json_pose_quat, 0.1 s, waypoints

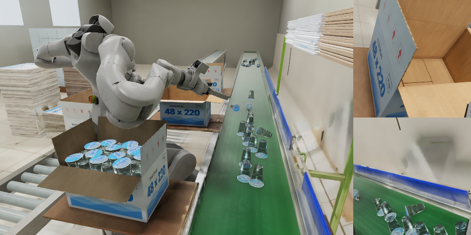R 440 -256 375, 93 1 -36, -10 -95 -29, 119. L 375 269 278, 80 1 -60, 31 -86 40, 119. Camera -375 -1036 646, 56 76 -34, 81 -59 0
{"right": {"position": [0.440, -0.256, 0.375], "rotation": [0.093, -0.813, 0.128, -0.560], "gripper": 0.119}, "left": {"position": [0.375, 0.269, 0.278], "rotation": [0.114, 0.863, 0.237, 0.431], "gripper": 0.119}}

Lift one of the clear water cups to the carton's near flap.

{"right": {"position": [0.434, -0.264, 0.365]}}
